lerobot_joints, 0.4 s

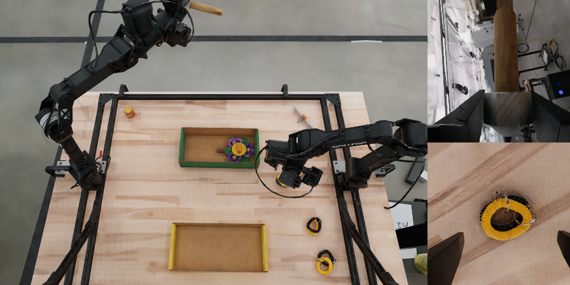R joints -7 84 46 -53 -4 -67, 17 -243 63, -7 2 -100, 50 86 -2, 80. L joints 45 99 99 -3 -8 101, 400 94 455, 79 -61 -5, 9 19 -98, 36. Camera -301 6 1047, 41 1 -91, 0 -100 -1
{"right_j1.pos": -7.2, "right_j2.pos": 83.9, "right_j3.pos": 46.4, "right_j4.pos": -52.9, "right_j5.pos": -4.3, "right_j6.pos": -67.4, "right_grip.pos": 99, "left_j1.pos": 45.5, "left_j2.pos": 99.3, "left_j3.pos": 99.0, "left_j4.pos": -2.8, "left_j5.pos": -7.5, "left_j6.pos": 101.5, "left_grip.pos": 45}

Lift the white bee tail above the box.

{"right_j1.pos": -7.2, "right_j2.pos": 83.9, "right_j3.pos": 46.4, "right_j4.pos": -52.9, "right_j5.pos": -4.3, "right_j6.pos": -67.4, "right_grip.pos": 100, "left_j1.pos": 39.7, "left_j2.pos": 102.9, "left_j3.pos": 93.3, "left_j4.pos": 6.6, "left_j5.pos": -6.7, "left_j6.pos": 89.2, "left_grip.pos": 0}
